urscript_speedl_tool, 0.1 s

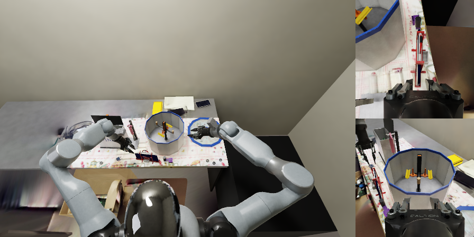R 68 908 623, -65 65 40, 52 -1 86, 44. L -330 1046 567, 40 92 -5, -12 -1 -99, 29. Camera 1164, -1 77 64, 100 2 0

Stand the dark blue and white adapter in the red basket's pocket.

speedl(in_tool([0.000, 0.000, 0.000, 0.00, 0.00, 0.00]), a=5) # right
rq_move(144) # right
speedl(in_tool([-0.110, 0.022, -0.037, -0.01, -0.57, -0.46]), a=5) # left
rq_move(178) # left
